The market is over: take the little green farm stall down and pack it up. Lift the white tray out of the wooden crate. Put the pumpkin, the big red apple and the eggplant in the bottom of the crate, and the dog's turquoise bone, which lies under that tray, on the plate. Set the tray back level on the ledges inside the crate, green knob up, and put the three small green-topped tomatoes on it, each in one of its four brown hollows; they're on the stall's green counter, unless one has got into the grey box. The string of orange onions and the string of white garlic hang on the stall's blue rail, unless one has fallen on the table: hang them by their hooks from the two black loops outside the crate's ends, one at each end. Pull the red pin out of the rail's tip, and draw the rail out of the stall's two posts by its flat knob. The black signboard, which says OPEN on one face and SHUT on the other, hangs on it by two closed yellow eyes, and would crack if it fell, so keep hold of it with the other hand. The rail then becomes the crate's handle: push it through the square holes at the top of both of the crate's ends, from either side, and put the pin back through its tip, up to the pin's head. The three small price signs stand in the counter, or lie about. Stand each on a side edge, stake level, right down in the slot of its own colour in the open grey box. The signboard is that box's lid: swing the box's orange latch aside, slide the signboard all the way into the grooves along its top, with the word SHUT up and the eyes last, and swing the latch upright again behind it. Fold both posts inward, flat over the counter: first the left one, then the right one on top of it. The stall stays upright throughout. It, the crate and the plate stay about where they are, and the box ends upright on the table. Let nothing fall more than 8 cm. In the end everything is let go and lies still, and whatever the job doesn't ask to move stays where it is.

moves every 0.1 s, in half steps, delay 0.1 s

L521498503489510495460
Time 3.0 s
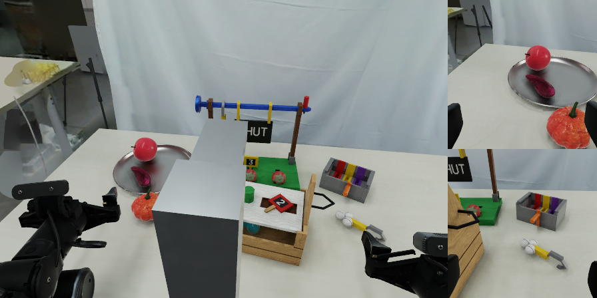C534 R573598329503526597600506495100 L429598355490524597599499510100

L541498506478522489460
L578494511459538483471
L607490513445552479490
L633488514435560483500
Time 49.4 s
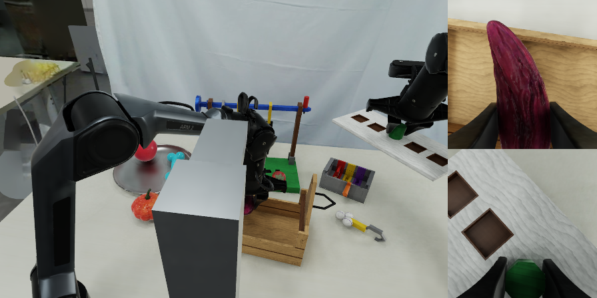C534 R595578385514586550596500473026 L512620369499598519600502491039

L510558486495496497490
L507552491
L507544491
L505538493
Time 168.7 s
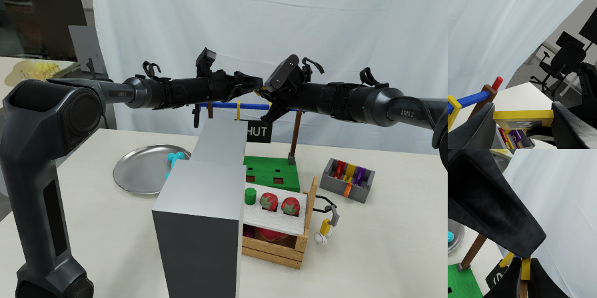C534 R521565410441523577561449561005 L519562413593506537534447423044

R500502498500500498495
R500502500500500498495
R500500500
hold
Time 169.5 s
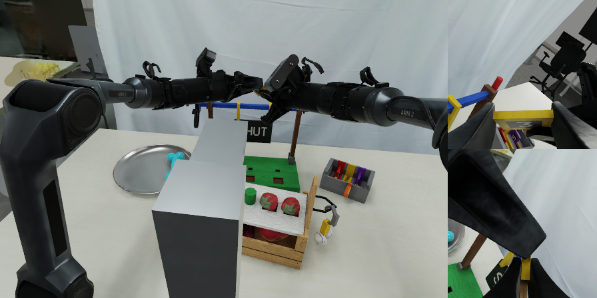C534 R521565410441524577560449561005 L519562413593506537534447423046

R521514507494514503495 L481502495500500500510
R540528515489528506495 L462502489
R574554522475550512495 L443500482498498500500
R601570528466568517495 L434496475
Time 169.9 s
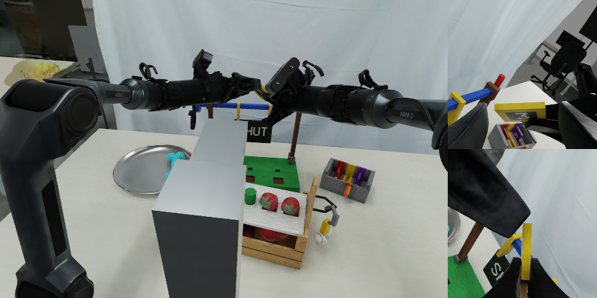C534 R527570412451528583567452556005 L514563412592507537535447423057

R614576524459576522495 L423502481505480507500
R620578518455578524495 L413510488510462515500
R606576509457570526495 L396520492515438524500
R596570505459562526495 L380524497517422532500
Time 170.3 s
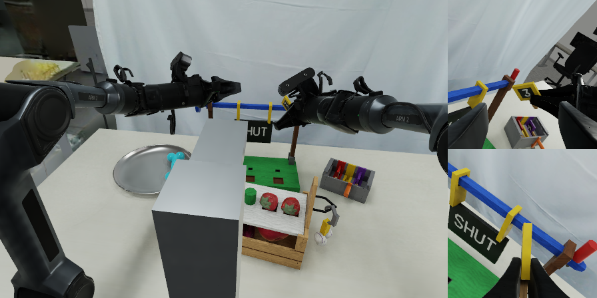C534 R547582415486545588591471529005 L500564408585511552551455427057

R581558501463552523495 L359530489512414541500
R575550500467546523495 L348534479504412546500
R572550498467544523495 L341538462488422546500
R574552496467544523495 L341544446472432546500
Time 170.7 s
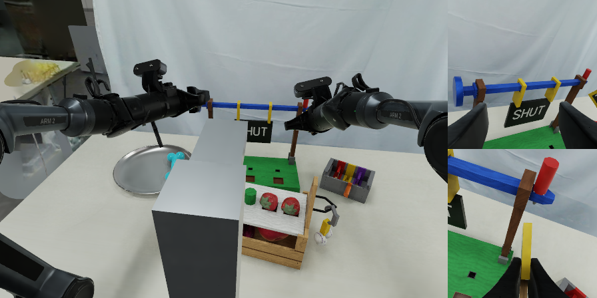C534 R559592415504562578599486506005 L476567405547522586588478458057

R589566489459554528495 L364538448469446535500
R565548491471540520495 L406534449467470527500
R535528493484524512495 L452528460474490514500
R547538491478532517495 L444530443464492515500
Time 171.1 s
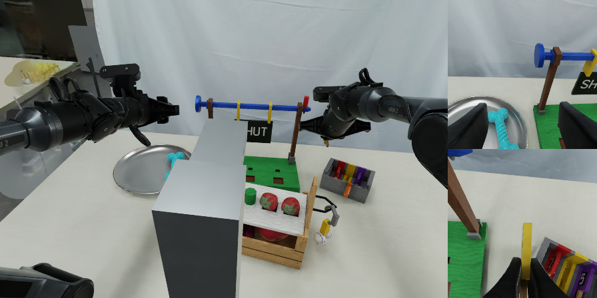C534 R571600413514576564599494486005 L459572397522542588598490481057

R573556488471546522495 L434522433460492520500
R600576478463560527495 L429522423457494522500
R593576475469554523495 L446518435464498519500
R578566479478544515495 L463514449474502514500
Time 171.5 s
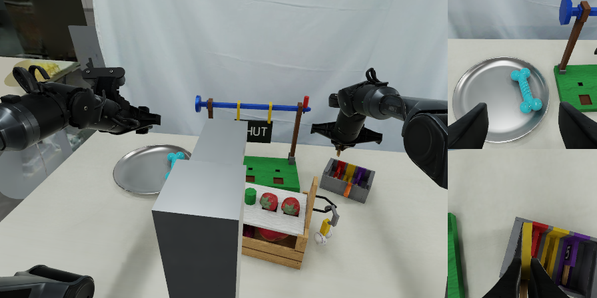C534 R582609410519586548593499464005 L449575387513560579599497486057

R547550487489526508495 L481506468485502506500
R524540497497514505495 L494500483492500501500
R508524501501508504495 L499496492
R505514503 L499494496
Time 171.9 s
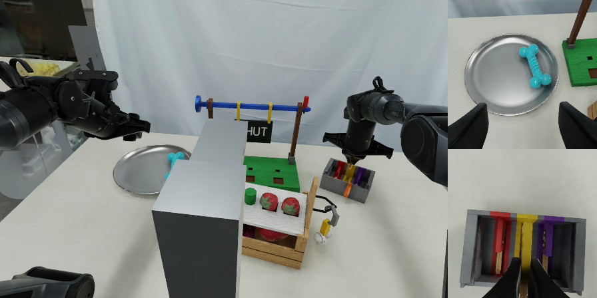C534 R589617407522590537587499451005 L445577383510568573599501485057

R505508505 L500494498
R505504505 L500494498
R505504505 L500496498
R505504505
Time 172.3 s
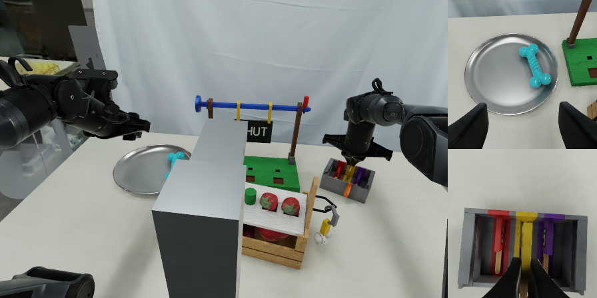C534 R589618407522590537586499450005 L445577382510568573599501485057

R505504503
R502504502
hold
hold
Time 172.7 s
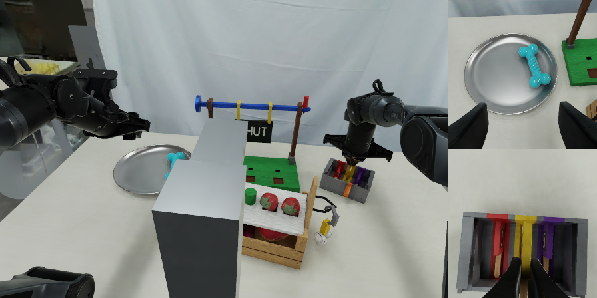C534 R590618408522590538586500449005 L445576382511568573599501485057

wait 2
R498514500
R496528501
R500534502
R505532505502500498495
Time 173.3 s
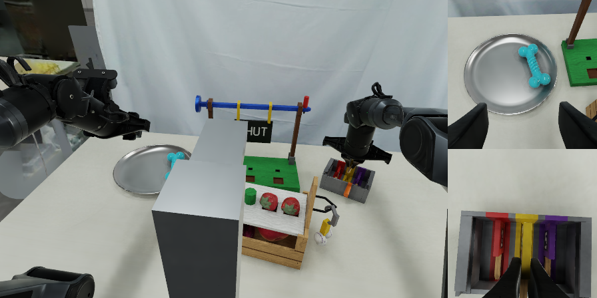C534 R590621408522590538586501449005 L445576382511568573599500485057

R507524507
R508518511
R505516507
R505516503
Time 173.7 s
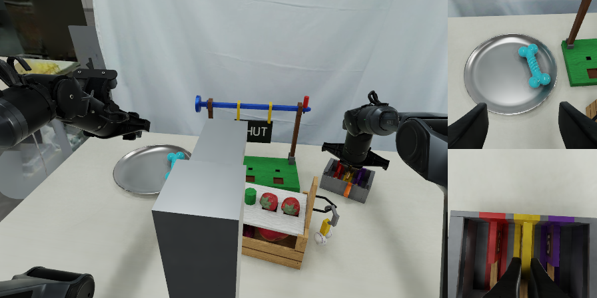C534 R590625408522590538586500449005 L445576382511568573599500485057

R503514504
R502516502
R502510502
R502506500
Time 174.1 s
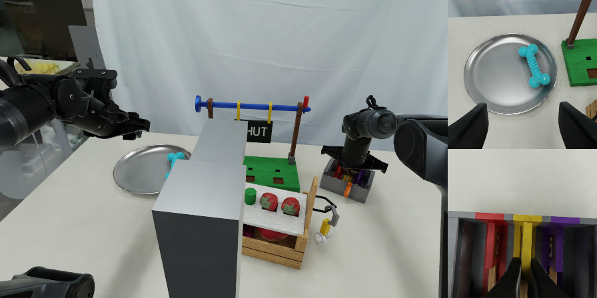C534 R590628409522590538586501449005 L445576382511568573599500485057

hold
hold
hold
hold
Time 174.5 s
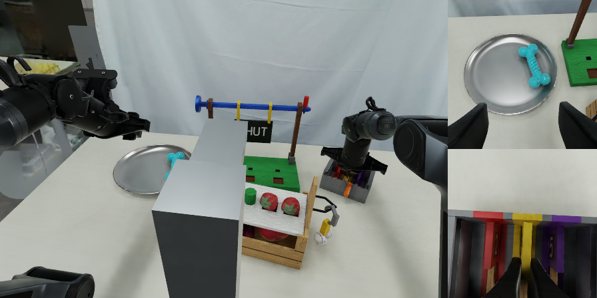C534 R591629409522590538586500449005 L445576382511568573599500485057

R498504502
R496510503498500498495
R496514503
R494516503
R495516505
